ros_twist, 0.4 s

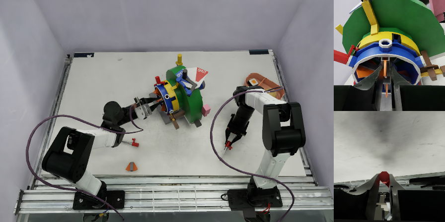R 227 -232 37, -28 17 -95, -51 -86 -1, 16. L 341 59 198, 39 -91 12, -78 -39 -49, 11. Camera -165 18 971, 51 2 -86, -1 -100 -2

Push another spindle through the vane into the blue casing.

right_twist: {linear: {x: 0.006, y: 0.020, z: 0.036}, angular: {x: 0.07, y: -0.21, z: 0.12}}
right_gripper: {position: 0.000}
left_twist: {linear: {x: 0.004, y: -0.006, z: 0.000}, angular: {x: 0.00, y: 0.00, z: -0.01}}
left_gripper: {position: 0.000}
